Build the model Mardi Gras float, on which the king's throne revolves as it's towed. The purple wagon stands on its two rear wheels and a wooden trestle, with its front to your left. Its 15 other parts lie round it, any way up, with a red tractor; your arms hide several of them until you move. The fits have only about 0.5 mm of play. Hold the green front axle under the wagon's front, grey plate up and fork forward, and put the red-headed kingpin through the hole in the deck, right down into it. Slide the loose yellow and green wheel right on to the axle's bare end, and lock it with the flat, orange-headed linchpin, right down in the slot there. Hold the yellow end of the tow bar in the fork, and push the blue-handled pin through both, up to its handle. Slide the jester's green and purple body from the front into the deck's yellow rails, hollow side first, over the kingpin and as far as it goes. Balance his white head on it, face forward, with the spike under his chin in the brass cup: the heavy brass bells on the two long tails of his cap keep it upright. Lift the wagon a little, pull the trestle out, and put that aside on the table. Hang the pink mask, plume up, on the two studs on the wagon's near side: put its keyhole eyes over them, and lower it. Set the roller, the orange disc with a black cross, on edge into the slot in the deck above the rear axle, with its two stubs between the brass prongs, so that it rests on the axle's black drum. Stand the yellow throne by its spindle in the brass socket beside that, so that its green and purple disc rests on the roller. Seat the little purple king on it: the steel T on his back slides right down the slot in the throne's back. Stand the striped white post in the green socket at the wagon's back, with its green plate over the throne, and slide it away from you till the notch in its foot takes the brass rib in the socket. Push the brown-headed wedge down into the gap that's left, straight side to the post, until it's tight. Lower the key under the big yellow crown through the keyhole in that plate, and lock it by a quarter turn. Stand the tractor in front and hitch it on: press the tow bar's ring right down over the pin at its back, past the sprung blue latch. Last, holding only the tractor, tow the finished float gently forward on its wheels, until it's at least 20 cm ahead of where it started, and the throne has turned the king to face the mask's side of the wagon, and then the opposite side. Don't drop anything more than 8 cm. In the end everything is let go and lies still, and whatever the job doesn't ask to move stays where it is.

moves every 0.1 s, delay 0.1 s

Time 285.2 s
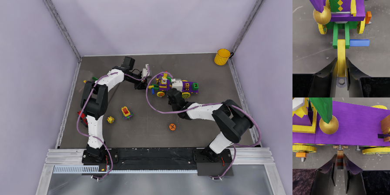C560 R532724380498549587600501502011 L495719394583556501501500400014

R500499496 L496504500
R500499495 L497502500
R500500492499500500490 L496501500
R499501490 L496501500
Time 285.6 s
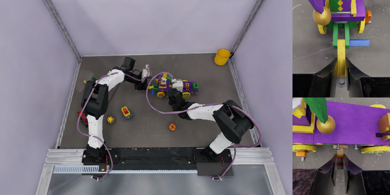C560 R532724379499550587600500502011 L495720394583556501501499400014

R500502485499501500490 L496501500
R501503480 L497501500
R502504474499502499490 L497501500
R503505469 L497501500
